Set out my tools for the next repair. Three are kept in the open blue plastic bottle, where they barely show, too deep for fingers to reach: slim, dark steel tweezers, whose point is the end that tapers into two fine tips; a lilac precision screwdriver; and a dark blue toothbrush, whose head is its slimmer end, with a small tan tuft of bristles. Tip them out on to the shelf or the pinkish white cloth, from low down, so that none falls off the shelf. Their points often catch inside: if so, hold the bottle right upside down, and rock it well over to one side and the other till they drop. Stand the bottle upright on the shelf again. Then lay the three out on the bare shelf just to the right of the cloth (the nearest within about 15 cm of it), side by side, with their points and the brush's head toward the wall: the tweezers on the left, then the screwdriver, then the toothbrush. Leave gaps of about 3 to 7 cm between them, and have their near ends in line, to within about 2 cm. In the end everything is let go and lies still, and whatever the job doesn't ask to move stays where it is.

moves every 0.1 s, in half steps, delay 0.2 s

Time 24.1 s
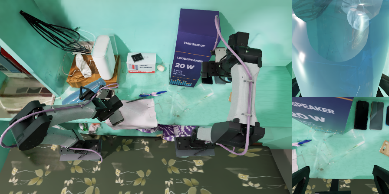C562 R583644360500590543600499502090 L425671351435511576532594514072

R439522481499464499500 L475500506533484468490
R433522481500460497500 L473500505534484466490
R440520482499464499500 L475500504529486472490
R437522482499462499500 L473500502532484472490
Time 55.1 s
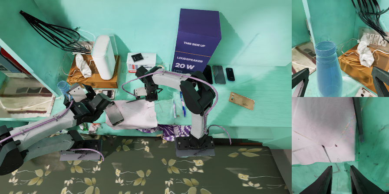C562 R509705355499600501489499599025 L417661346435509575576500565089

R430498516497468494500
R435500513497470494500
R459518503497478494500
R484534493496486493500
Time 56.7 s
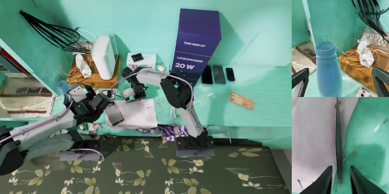C562 R494714361499600501468499595025 L417661346435509575576500565089

R498516493
R498514493
R500512492
R500512492
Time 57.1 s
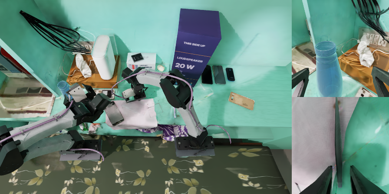C562 R494715361499600501468499595025 L417661346435509575576500565089

R500512492
R500510492
R500506494
hold
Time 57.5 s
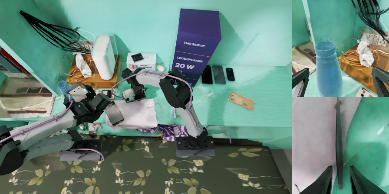C562 R494716360500600500467500595025 L417661346435509575576500565089

hold
hold
R501502499499500499481
R501502499499500499481
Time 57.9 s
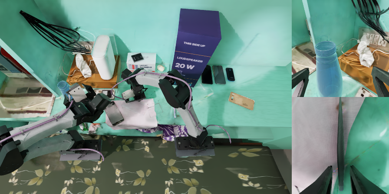C562 R494716360500600500467500594025 L417661346435509575576500565089

R499502501500500500491
hold
hold
hold
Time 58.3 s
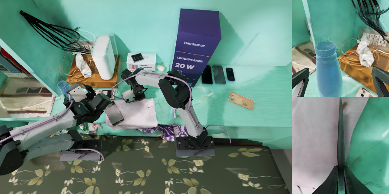C562 R494717360501600500467500594008 L417661346435509575576500565089

R500480503
R500460503
R501442501
R501426501
R503436500
R503446500
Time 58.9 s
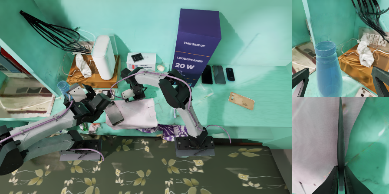C562 R494714360501600499467501594008 L417661346435509575576500565089

R503456500
R500458503504502504500
R497458506506502505500
R497458506506502505500
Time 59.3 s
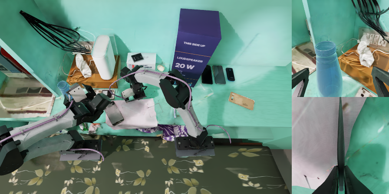C562 R495712359503600498467503594008 L417661346435509575576500565089

R495460506506502505500
R495466506506502505500
R496480504
hold
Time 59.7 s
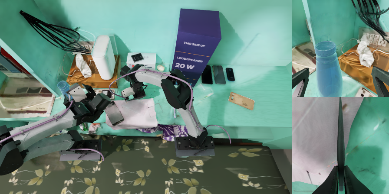C562 R494707360501600500467500594008 L417661346435509575576500565089

R501506499
R501508499
R501508499
R501506499
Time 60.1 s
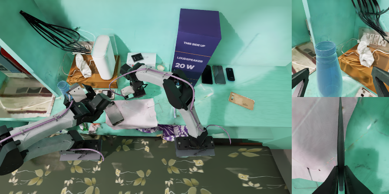C562 R494706360501600501467500595008 L417661346435509575576500565089

R501506499
R501506499
R501506499
R501506499
R501506499
R529504489497512500500
R557502477497524500500
R553496479499524501500
R551478487504530507500
R548474493507534510500
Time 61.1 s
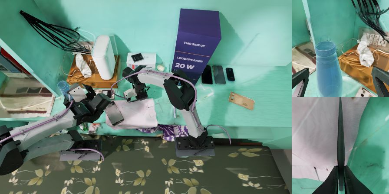C562 R502709355505600496474505596008 L417661346435509575576500565089

R542482490504528507500
R549484489506532505500
R552486486506534505500
R546488486504528504500
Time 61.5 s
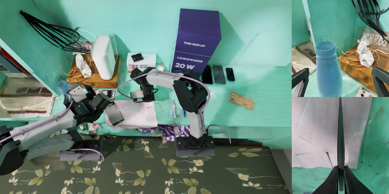C562 R510707353503600498488502599008 L417661346435509575576500565089

R523486499506554505500
R499490510506580505500
R497496509504602504500
R497496506503616503500
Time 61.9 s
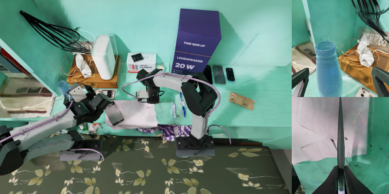C562 R516706350503600499511501599008 L417661346435509575576500565089

R497496506503622503500
R499496507503626503500
R497496506503626503500
R497496506503628503500
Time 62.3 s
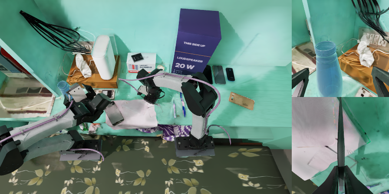C562 R516706350502600498562500579008 L417661346435509575576500565089

R527500495503606503500
R553504484502584504500
R552502486502554504500
R552498489506544505500
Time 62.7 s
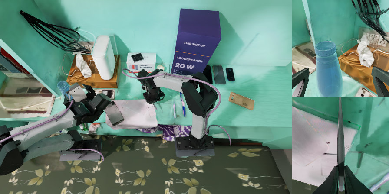C562 R520707348503600497593498536008 L417661346435509575576500565089

R551500490506540505500
R544502489504530504500
R545504490504530504500
R539506493506528505500
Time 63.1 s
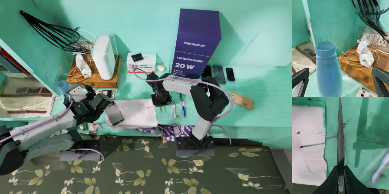C562 R530708344503600496599498516008 L417661346435509575576500565089

R544510489504528504500
R528516499504520504500
R509522505506512505500
R497526509506506505500
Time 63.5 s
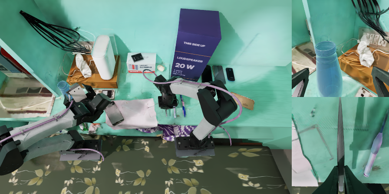C562 R538710341503600496600497503008 L417661346435509575576500565089

R496526510504504504500
R495518511504502504500
R496520510
R499522507
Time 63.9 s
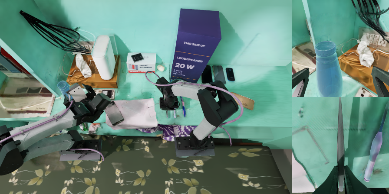C562 R538713341501600498600499501008 L417661346435509575576500565089

R500524506
R499524504
R499520504
R499516504
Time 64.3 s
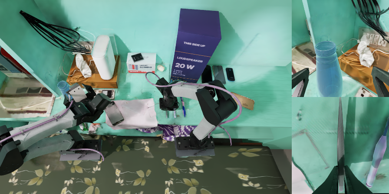C562 R538715342501600499600499500008 L417661346435509575576500565089

R499514504
R499512504500502500516
R500510503500502500516
R500510503500500500511
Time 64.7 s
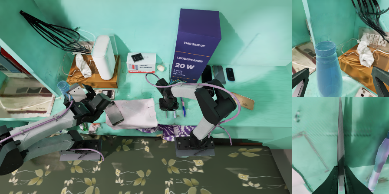C562 R538716342500600499600500500012 L417661346435509575576500565089

R501508501
R501508501
R500508500
R500506500
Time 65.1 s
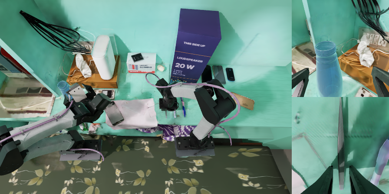C562 R537716342500600499600500500023 L417661346435509575576500565089

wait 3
R501470499
R501438499
R493402496506500500513
R483374495514500502513
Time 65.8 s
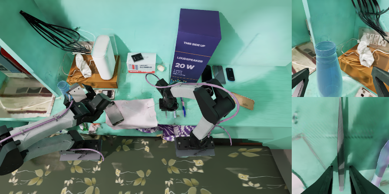C562 R538717342501600498600499500023 L417661346435509575576500565089

R471366481523502502534
R465370464528502496527
R463374457532504495540
R466374463537508496528
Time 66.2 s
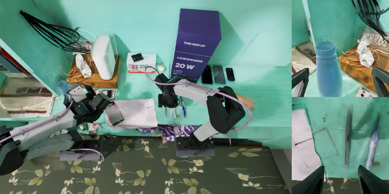C562 R532698341497600509600503503062 L417661346435509575576500565089

R487408479528512496515
R505442494518514495500
R517472502508512494500
R514480505507510496500
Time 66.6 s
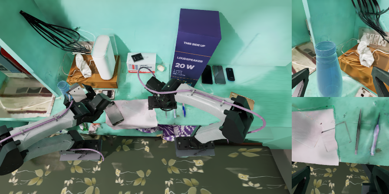C562 R526685335497598521600502504089 L417661346435509575576500565089

R507480507507506498500
R503478508508504500500
R500480508507502501500
R500484506506502503500
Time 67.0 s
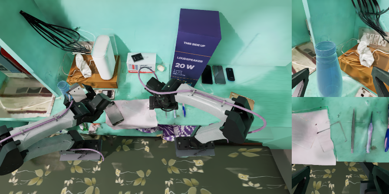C562 R528684335501598522600499500089 L417661346435509575576500565089

R500490503
R500496500
hold
hold
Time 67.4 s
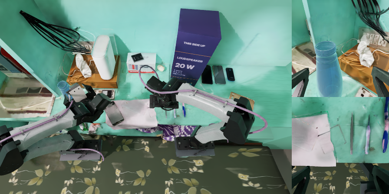C562 R528682336501597525600500499089 L417661346435509575576500565089

hold
hold
hold
hold
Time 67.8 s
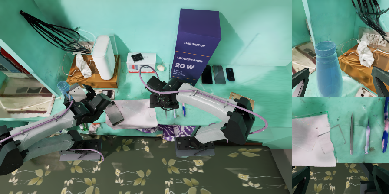C562 R528682336501597525600500499089 L417661346435509575576500565089

hold
hold
hold
hold
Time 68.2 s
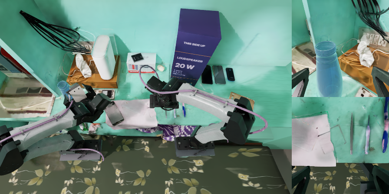C562 R528682336501597525600500499089 L417661346435509575576500565089

hold
hold
hold
hold
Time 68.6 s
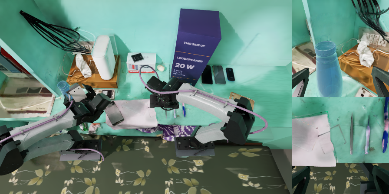C562 R528682336501597525600500499089 L417661346435509575576500565089

done
